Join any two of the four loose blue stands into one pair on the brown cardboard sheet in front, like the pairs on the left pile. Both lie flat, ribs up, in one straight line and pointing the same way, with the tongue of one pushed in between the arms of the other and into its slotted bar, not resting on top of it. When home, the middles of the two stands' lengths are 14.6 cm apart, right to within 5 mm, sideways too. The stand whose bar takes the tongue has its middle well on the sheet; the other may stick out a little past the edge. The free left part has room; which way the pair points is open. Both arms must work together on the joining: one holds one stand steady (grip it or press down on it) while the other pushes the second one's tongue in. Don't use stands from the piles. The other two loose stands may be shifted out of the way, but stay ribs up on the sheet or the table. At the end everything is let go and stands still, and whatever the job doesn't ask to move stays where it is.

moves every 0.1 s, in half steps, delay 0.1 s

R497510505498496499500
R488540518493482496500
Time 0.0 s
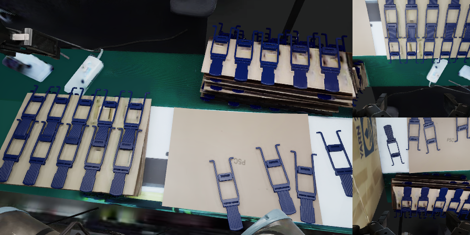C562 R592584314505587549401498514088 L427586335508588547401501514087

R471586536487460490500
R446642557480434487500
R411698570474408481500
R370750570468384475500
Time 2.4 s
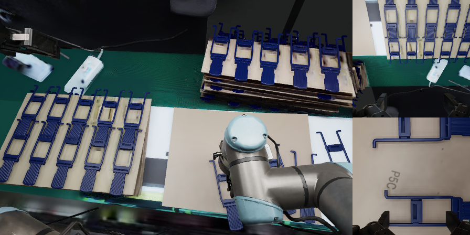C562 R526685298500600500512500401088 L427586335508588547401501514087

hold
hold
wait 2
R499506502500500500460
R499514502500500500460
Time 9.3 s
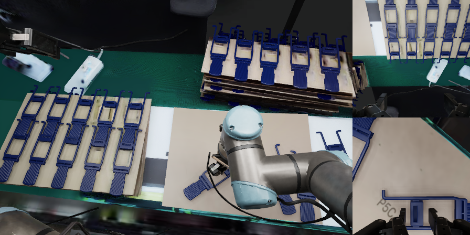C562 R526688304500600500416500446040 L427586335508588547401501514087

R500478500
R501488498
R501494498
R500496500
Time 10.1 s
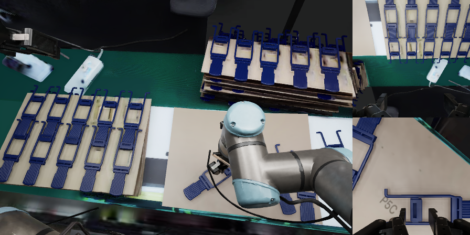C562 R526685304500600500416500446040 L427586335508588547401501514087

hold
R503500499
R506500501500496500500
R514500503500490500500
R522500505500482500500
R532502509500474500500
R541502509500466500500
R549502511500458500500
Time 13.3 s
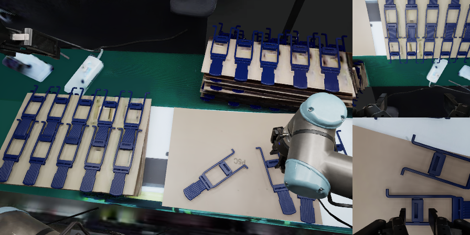C562 R564685308500600500514500401040 L427586335508588547401501514087

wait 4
L517512507497504501500
L562544528493512501500
L631596548485528503500
L714660559476544505500
L689644548478538506500
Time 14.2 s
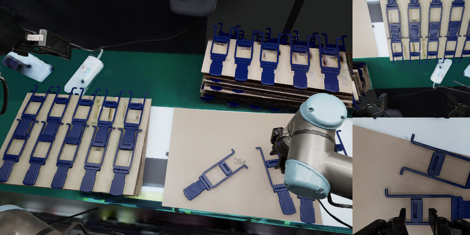C562 R564685308500600500514500401040 L434591338509589544402501519087

L747694530474550510500
L688650511480538507500
L741704478474550513500
L686660475481540510500
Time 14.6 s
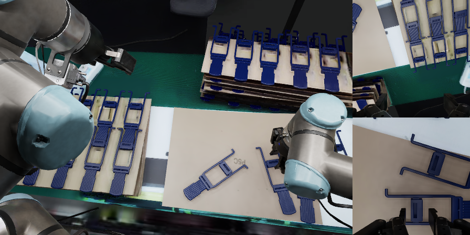C562 R564685308500600500514500401040 L460611343514594533407501536087

L730718431473552515500
L675670437480540512500
L705722390474552518500
L653670406481540514500
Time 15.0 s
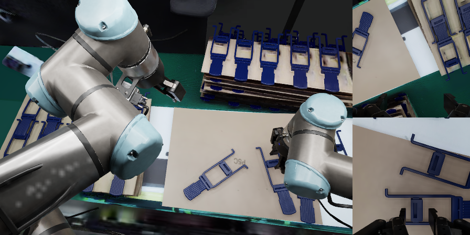C562 R564685308500600500514500401040 L485634337514597521416500554087

L666712361478550520500
L619662388483538514500
L622692350480544519500
L586644383487534516500
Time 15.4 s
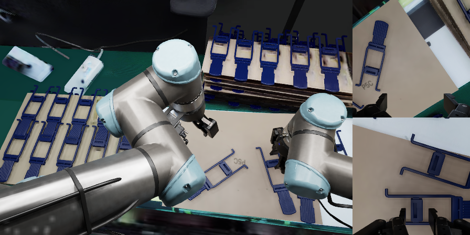C562 R564685308500600500514500401040 L505657324510599510427500568087

L579660358486538517500
L563652359488538518500
L547632375489532517500
L529594406491522511500
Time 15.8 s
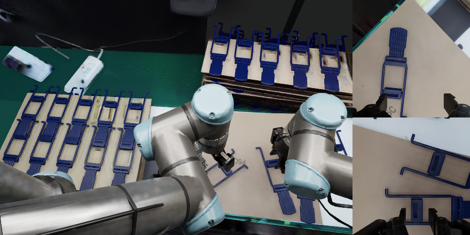C562 R564685308500600500514500401040 L515676308504600503439500579087

L516558443494514506500
L507532467498508503500
L503516483
L502508492
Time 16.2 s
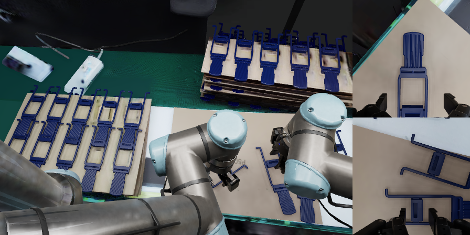C562 R564685308500600500514500401040 L518684299500600500445500583087

L500504496
hold
hold
hold
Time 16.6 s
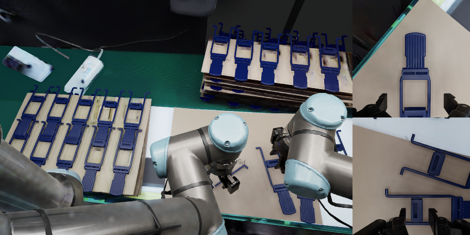C562 R564685308500600500514500401040 L518685298500600500446500584087

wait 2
R501508498 L499508502500500500480
R503516499 L497516501500500500480
R502524497 L497526501500500500480
R502532497 L497532501
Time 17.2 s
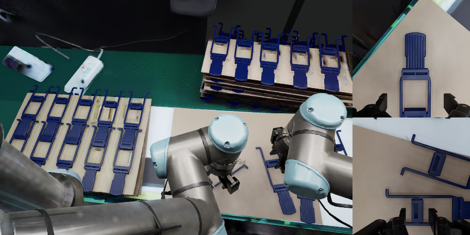C562 R565685308500600500514500401040 L518686298500600500446500584081

R500534496 L497532501500500500493
R499534497 L497532501
R499528497 L499528502
R499524497 L499522502
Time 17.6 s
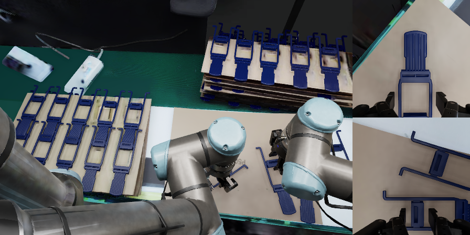C562 R565689308500600500514500401040 L518690298500600500446500584068

R499516497 L500516500
R499512497 L500510500
R499506497500500500460 L500506500500500500460
R499504497500500500460 L500504500500500500460
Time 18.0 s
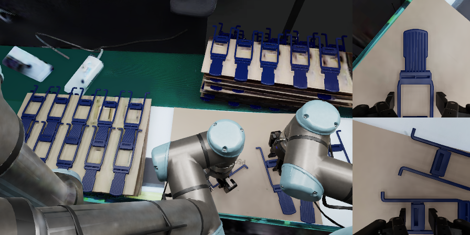C562 R565691308500600500514500401040 L518692298500600500446500584068

R499502497500500500460 L500502500500500500460
hold
R499502497500500500474 L500500500498500499460
R501502498500500500478 L500500500498500499460
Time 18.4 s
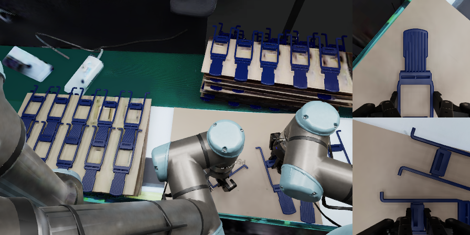C562 R565692308500600500514500401022 L518692298500600500446500584057

R500502500500500500478 L500500500500500500460
R500500500500500500478
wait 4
R500488500 L500498500
R500476500 L500496500
R500464500 L500494500
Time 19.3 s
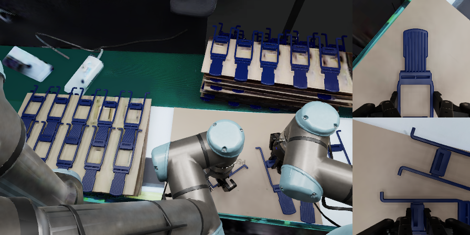C562 R565691308500600500514500401022 L518692298500600500446500584057

R502460505500504500490 L500494500
R502462508500510500490 L500494500
R500472516500522500490 L500494500497500501490
R501482523500530500490 L502496501
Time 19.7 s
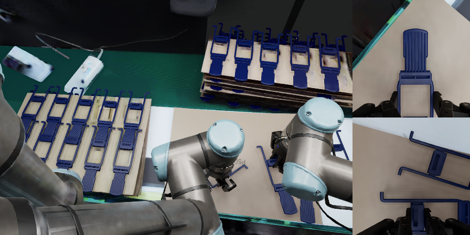C562 R565688308500600500512500401022 L517692298500600500446500584056

R503488531500544500490 L502496501495500504490
R505494540500552500490 L502498501495500504490
R507496545500558500490 L500498500497500505490
R508498548500562500490 L498502499496500507490
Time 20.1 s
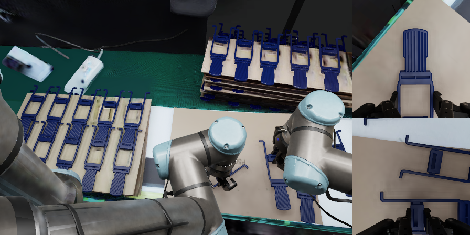C562 R565686311500600500496500400022 L518691298499600499446500584056

R506498538500550500490
R506498538500548500490
R507498536500546500490 L498502499497500505490
R507498533500542500490
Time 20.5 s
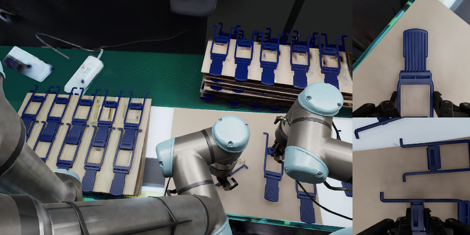C562 R566686316500600500473500404022 L517691298496600497446500584056

R505498532500542500490
R505498532500542500490 L500500500498500503490
R503498531500542500490
R503498524500532500490
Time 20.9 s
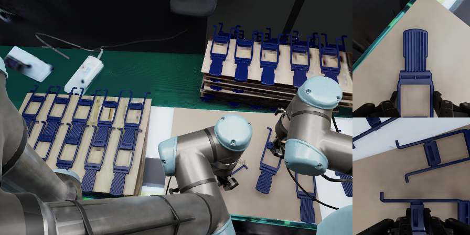C562 R566686319500600500456500410022 L517692298494600496446500584056

R501498523500532500490
R499498522500532500490 L500500500499500502490
R497498521500532500490
R497498521500532500490
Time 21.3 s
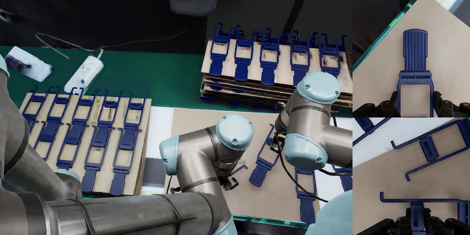C562 R567686322500600500444500417022 L517692298494600496446500584057

R496498520500530500490
R495498518500530500490 L500500500499500502490
R493498517500528500490
R492498514500526500490
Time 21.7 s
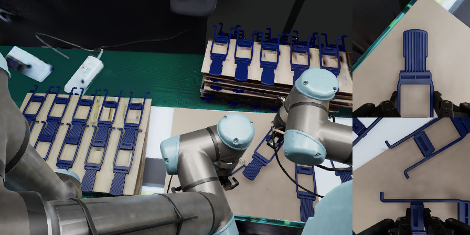C562 R566686324500600500434500425022 L517692298493600496446500584057

R493498512500524500490
R493498512500520500490
R492498510500518500490
R493498508500516500490
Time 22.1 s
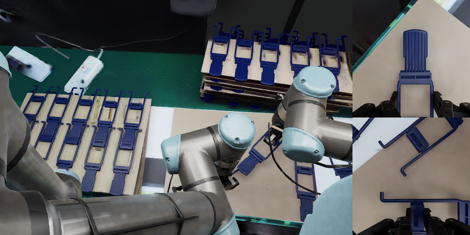C562 R565686326500600500426500432022 L517692298492600495446500584057

R493498508500514500490
R492498507500514500490
R492498507500514500490
R492498507500514500490
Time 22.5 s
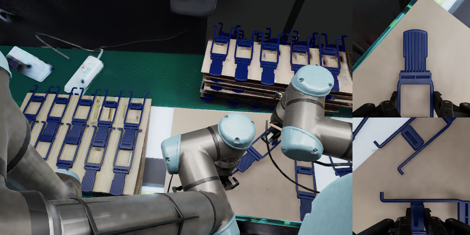C562 R564686326500600500422500437022 L517692298492600495446500584057

R493498505500514500490
R493498505500512500490
R493498505500512500490
R493498505500512500490
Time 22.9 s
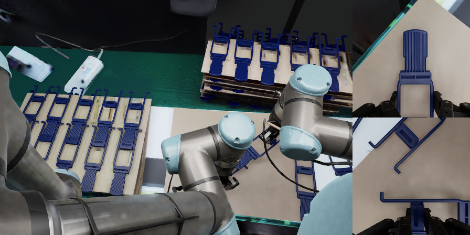C562 R563686327500600500419500442022 L517691298493600495446500584057

R493498505500510500490
R495498504500508500490
R495498504
R498498503
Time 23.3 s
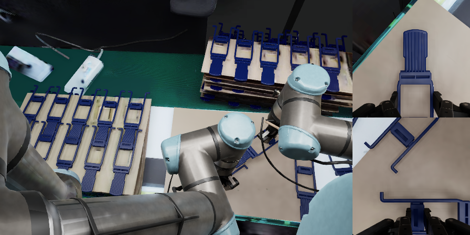C562 R563686327500600500416500445022 L517692298493600495446500584057

hold
hold
hold
hold
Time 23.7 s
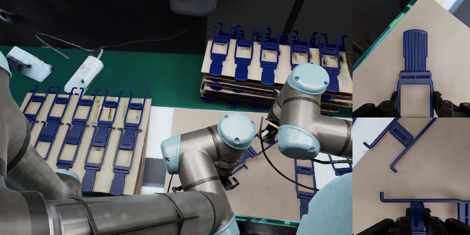C562 R562686327500600500416500446022 L517692298493600495446500584057

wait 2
R500510500
R501518498 L500500500499500502490
R501522498
R501526498 L500502500498500503490
R501528498
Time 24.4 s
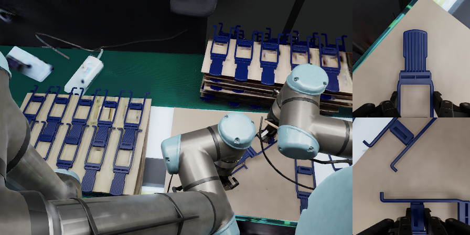C562 R562687328500600500416500446022 L517692298492600495446500584057

R501524498 L502502501496500503490
R501520498
R499514497500500500514
R499510497500500500505
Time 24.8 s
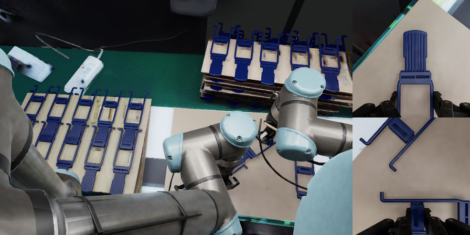C562 R563690328500600500416500446022 L517692298491599494446500584057

R496506495500500500505
R494504494500500500505
R490504492
R487506490
